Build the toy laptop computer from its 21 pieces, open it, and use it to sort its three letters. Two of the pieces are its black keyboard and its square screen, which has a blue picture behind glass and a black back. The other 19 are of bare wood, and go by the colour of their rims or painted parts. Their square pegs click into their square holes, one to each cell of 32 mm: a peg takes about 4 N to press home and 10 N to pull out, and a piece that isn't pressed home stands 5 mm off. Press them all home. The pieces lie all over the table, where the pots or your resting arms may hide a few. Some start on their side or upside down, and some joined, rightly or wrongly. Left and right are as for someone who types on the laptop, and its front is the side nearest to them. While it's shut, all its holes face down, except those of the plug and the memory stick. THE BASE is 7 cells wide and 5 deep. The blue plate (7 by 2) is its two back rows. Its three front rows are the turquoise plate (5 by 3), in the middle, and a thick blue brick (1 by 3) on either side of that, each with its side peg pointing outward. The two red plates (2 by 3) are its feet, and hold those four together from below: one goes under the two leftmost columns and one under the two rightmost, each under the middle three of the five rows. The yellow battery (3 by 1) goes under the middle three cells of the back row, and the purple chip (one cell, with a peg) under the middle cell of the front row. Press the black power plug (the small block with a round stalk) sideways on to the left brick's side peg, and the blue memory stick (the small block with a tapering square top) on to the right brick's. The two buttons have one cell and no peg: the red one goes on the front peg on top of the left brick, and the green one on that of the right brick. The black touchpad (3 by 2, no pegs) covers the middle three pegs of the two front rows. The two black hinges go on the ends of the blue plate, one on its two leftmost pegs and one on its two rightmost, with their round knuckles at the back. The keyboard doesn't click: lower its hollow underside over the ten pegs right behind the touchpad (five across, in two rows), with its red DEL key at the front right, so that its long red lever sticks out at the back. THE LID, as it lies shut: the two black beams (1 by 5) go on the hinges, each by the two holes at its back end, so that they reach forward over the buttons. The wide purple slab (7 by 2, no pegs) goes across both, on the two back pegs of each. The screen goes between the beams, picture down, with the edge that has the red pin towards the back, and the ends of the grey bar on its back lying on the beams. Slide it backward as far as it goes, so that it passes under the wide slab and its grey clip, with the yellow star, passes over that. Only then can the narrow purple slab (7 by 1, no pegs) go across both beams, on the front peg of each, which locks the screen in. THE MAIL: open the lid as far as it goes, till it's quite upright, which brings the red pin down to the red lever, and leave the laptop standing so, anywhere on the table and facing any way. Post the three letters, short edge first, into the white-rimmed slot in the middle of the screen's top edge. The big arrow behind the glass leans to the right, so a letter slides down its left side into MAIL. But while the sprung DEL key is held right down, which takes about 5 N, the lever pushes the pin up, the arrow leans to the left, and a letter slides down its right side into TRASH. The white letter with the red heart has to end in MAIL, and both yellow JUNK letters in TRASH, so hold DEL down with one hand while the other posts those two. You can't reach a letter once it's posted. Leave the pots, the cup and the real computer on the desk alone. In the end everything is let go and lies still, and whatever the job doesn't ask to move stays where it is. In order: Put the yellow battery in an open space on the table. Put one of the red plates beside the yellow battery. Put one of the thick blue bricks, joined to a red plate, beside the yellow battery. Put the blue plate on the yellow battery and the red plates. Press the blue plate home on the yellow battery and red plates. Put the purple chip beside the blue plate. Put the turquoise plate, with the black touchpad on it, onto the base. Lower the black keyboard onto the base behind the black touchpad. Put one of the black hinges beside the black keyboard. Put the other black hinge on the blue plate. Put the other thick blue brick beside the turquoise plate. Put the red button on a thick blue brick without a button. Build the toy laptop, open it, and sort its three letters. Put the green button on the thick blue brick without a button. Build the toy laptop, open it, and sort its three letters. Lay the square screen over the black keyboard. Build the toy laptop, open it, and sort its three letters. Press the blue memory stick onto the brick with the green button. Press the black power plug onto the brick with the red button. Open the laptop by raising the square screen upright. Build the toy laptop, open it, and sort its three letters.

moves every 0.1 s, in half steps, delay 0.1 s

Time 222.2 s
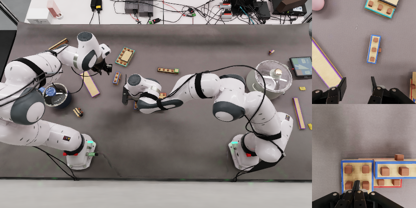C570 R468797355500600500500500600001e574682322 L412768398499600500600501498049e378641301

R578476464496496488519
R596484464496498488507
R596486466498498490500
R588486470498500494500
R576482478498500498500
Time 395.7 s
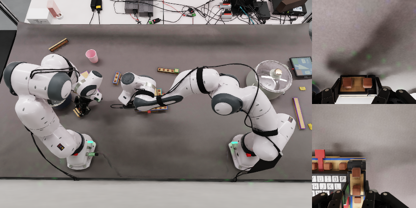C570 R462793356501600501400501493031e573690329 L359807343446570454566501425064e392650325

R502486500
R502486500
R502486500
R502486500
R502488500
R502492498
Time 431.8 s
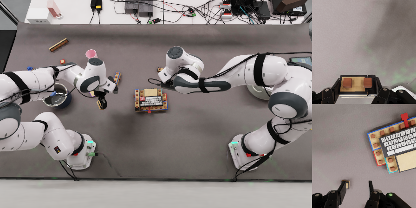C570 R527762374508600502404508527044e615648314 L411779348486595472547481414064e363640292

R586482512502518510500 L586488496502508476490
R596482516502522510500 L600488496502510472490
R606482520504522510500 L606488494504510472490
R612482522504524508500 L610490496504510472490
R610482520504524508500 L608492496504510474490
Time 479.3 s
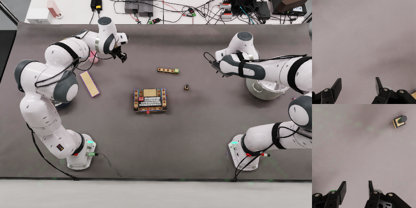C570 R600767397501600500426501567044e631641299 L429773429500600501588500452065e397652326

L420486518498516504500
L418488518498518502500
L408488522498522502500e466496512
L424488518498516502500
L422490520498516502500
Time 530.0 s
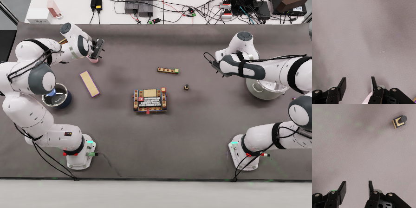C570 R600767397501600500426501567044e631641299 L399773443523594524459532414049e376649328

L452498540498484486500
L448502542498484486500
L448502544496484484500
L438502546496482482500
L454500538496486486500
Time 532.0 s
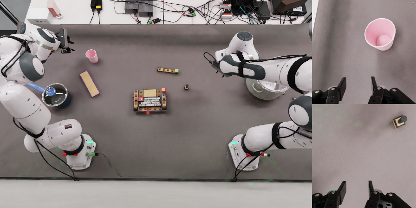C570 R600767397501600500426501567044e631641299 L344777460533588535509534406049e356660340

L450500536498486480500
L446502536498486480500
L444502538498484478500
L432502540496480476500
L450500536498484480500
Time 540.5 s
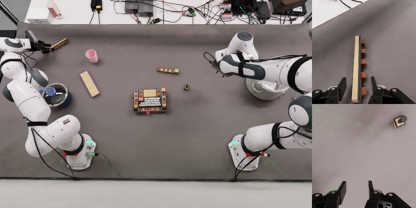C570 R600767397501600500426501567044e631641299 L292800477555570544564498423049e325720355

L502510516
L500510512e504502504
L496510508
L494508506500498506500
L492506504500498506500
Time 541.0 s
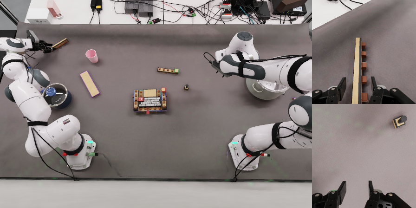C570 R600767397501600500426501567044e631641299 L294801479556570545565498424049e325722355

L492504504
L494504502
L494504502
L494504502
L494504502
L494504502
L494504502
L494504502
L494504502
L496504500
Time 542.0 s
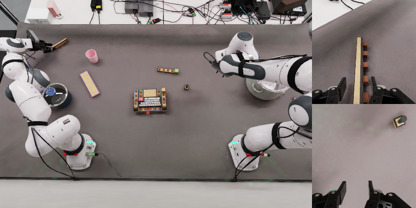C570 R600767397501600500426501567044e631641298 L293801480555570546565499424049e325722355

L498506498
L500504496
L500504496
L500504496
L500504494498500502460
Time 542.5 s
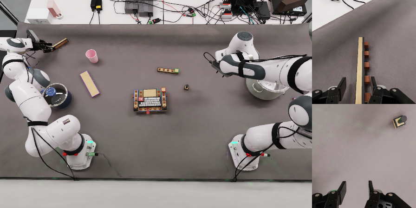C570 R600767397501600500426501567044e631641298 L293801480554570547565500424049e325722355

L500504496498500502460
L500504494498500500460
L502504494498500500471
L502504494498500500485
L502504494498500500485
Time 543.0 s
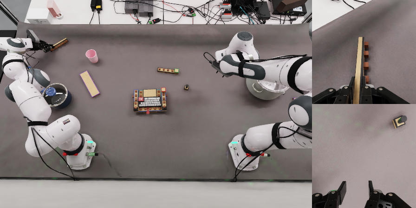C570 R600767397501600500426501567044e631641298 L292801480554570547566500425016e325721355

L502504494498500500485
L502504494
L502504494
L500504494
L500504494
L500504494
L500504494
R486466532506500504510 L502474494
R470430564512500508510 L502446494498502502490
R446408580508502516509 L510410488
R430402580498504520500 L518380484498502500490
R422426560488506524500 L532374474494502498490
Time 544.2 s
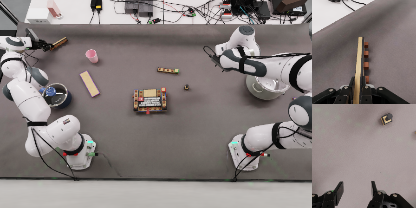C570 R595756406496600505428494569054e631641300 L293795480553571547565501424016e326714355

R416454548480506526500 L544380466492502496490
R418482538478504526500 L550396460490502496490
R416498538476504528500 L562412456488500494490
R412502538476504528500 L568422454486498494490
R414502538478504528500 L570430454484496494490
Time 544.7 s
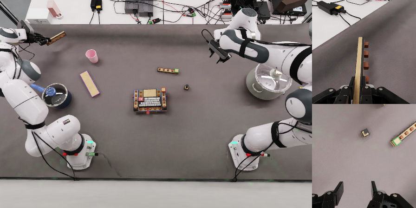C570 R582747412482598495433492574054e630643307 L301777476555572543565495424016e330694352

R410500538478504530500 L574432456484494494490
R410500538478506530500 L574434458482494496490
R410500536478506530500 L572438460484492496490
R410502536476506528500 L574440460484492496490
R410504536476506528500 L574442460482492496490
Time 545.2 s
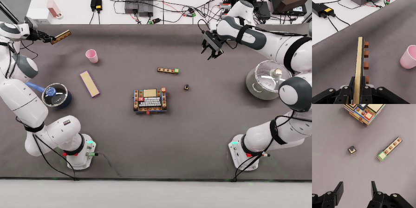C570 R569746417467593485438491578054e629647319 L317767471558573537566484427016e337679348

R410506536476506528500 L572444462482492498490
R410508534474508530500 L572446462482490498490
R408510532474508530500 L572446464482490498490
R410512532474510528500 L572448464484490496490
R410514528474510528500 L572448466484490496490
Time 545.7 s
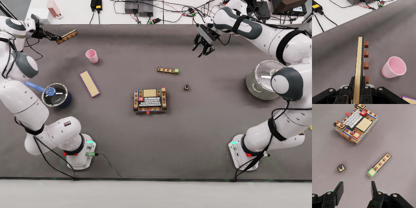C570 R554746421452584474443492581054e628653331 L334760465559575529568473432016e345668344

R410516524472508528500 L574450466484490496490
R410518520472508528500 L572452468482490498490
R410520512472508528500 L574452468482490498490
R410522504472508526500 L576450470482490498490
R410520498472506526500 L576450470484490496490
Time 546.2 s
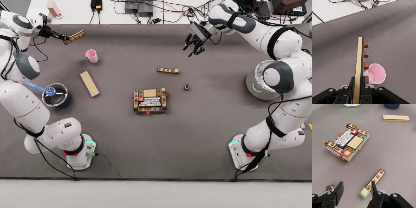C570 R539748422439571465447497585054e626661341 L350755459560577522570463440016e352661340

R416518492478506522500 L576452470484490496490
R420514490482506520500 L576452470482490496490
R424514488484506516500 L576454470482490496490
R434512492490506512500 L580452472482490496490
R440512500494506510500 L582452472482492494490
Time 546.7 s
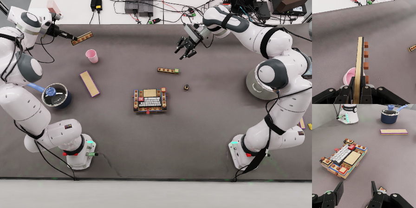C570 R527750418433561458447501585054e625666346 L366750454560578516573454449016e358656335

R446512506498508508500 L582452470482492494490
R456512512500508506500 L582454470482492494490
R464514514500508504500 L584454468482492494490
R472514514500508504500 L584454468480492494490
R476514514498508504500 L584454468480492494490
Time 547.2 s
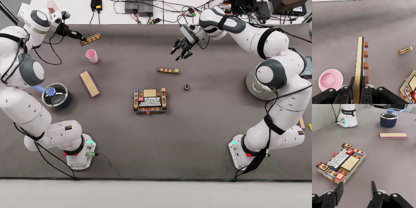C570 R522750417432560459448499585054e623667347 L384747449561578509574447459016e363652332

R480514514498508504500 L584452470480492494490
R480514514498506504500 L582454472480492494490
R480514514498506504500 L584454472480492494490
R480514514498506504500 L584456472480492494490
R482514512498506504500 L584456472480492494490
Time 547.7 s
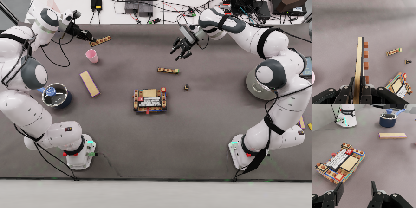C570 R522750418431560459448499585054e623667347 L401743444563578501574440470016e368650329

R482514512498506504500 L584456472480492494490
R484512510498506504500 L584456472480494494490
R486510510500506504500 L586456472480494494490
R486508510 L586456474480492494490
R488506508 L586458474478492494490
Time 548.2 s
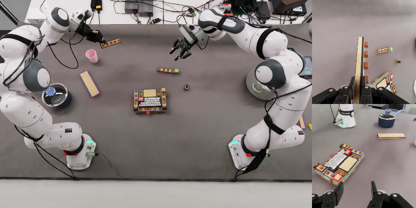C570 R521751418430559460449499586054e623668348 L419741438564577493575436481016e371649328

R488508506 L588458476478492494490
R490508506 L560460484486494494490
R490508506 L560458488486494492490
R490508506 L566458488484494492490
R490508506 L580456486480492492490
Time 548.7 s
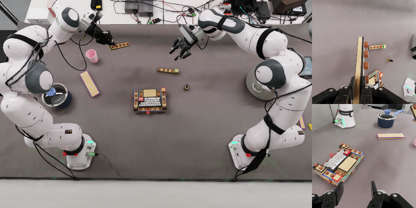C570 R520751419430559460450499586054e623668348 L432740432564576487575435492016e375649328

R492508504 L566456492486494492490
R494508502 L572456494484494490490
R498504500 L576454496484494490490
L588454496480492488490
L572456504484494488490
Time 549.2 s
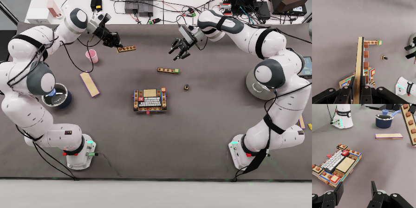C570 R519752419429558461451499587054e623669348 L446738426564575481576435501016e377649328

L578458504484494488490
L582462506480494488490
L594464504478492486490
L578468510482494486490
L582470510480496486490
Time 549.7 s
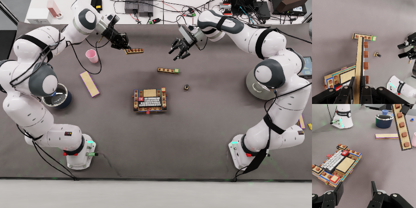C570 R519752419429558461451499587054e623669348 L459737421565572476576436510016e380650329

L586472510480494488490
L598470508476494488490
L582470512482494488490
L584474510480494488490
L584476510478494488490
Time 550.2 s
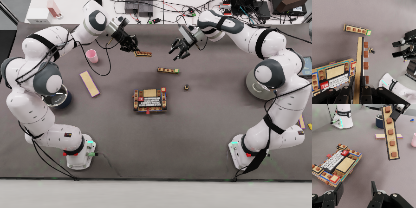C570 R519752419429558461451499587054e623669348 L472738417565570470576437519016e383653332

L584478510478494488490
L580480510480494488490
L572474510482494488490
L560470512484494488490
L550466516488494488490
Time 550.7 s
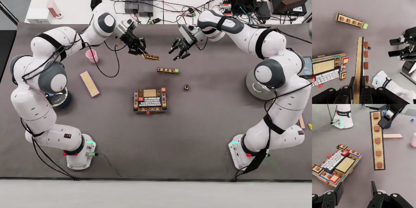C570 R519751419429558461451498587054e623669348 L484739413566566464575440527016e386655335

L542464518490494490490
L538464518490494490490
L536464518492494490490
L536464520492494490490
L536466520492494490490
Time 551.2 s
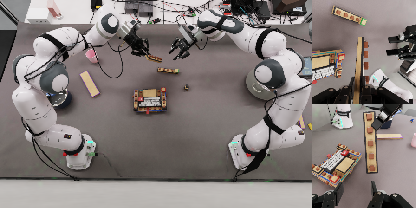C570 R519751419429558461451498587054e623669348 L487738410566565463575442531016e388656336

L536466522492494488490
L532468524494496488490
L526470528496496488490
L522470530496496488490
L522470532496496488490
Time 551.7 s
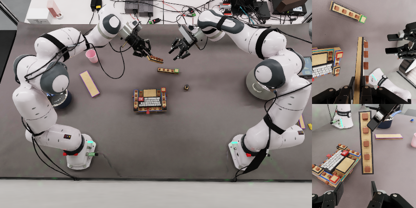C570 R519752419429558461451499587054e623669348 L489738409566565462575442533016e388656336

L520470532496496488490
L520470532496496488490
L520468530496496488490
L520468530496496488490
L520468530496496488490
L520468530496496490490
L520468530496496490490
L516472528498498490490
L514474524498498492490
L514476520498498492490
L512476520498498492490
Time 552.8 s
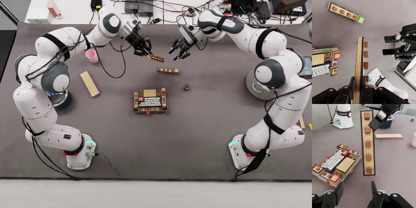C570 R519751419429558461451499587054e623668348 L491737411568563462574442534016e388657337

L512476520498500492490
L512476520498500492490
L512476520498500492490
L512476520498500492490
L512474518498500492490
L508478516500500494490
L504486512
L502490508
L500492506
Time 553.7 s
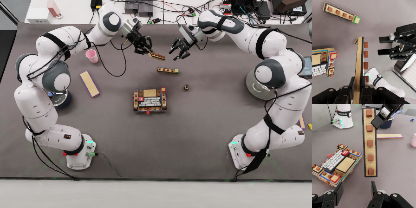C570 R519751419429558461451499587054e623668348 L492735413569562463572440534016e388657338

L500492504
L500492504
L500492504
L500492504
L500492504
L500494504
L500496504
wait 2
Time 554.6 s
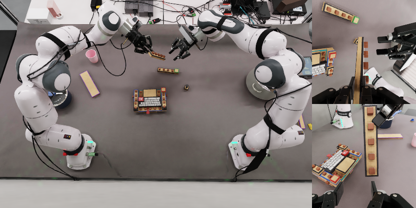C570 R519751419429558461451499587054e623668348 L492734413570561463572440535016e389658338

hold
L514512494496500500490
L524520492494500500490
L530526490492500500490
L532526492492498500490
